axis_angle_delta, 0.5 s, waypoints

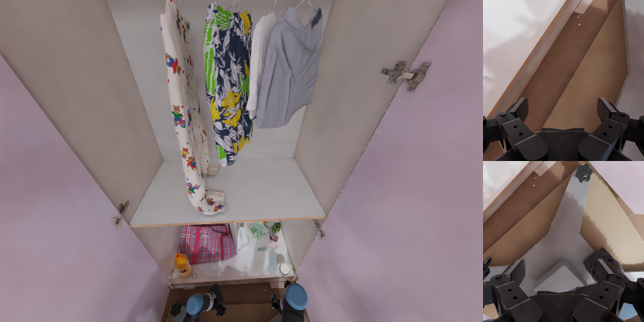R 325 -243 445, -2 2 -100, -67 -74 0, 85. L 461 64 145, 22 -43 -88, -88 -47 1, 85. Camera 174 -32 1463, 80 -6 -60, -6 -100 1

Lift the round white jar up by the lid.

right position: 0.0 0.0 0.0
left position: -1.5 -0.9 -2.5; rotation: -0.57 -0.44 -0.69 4.3
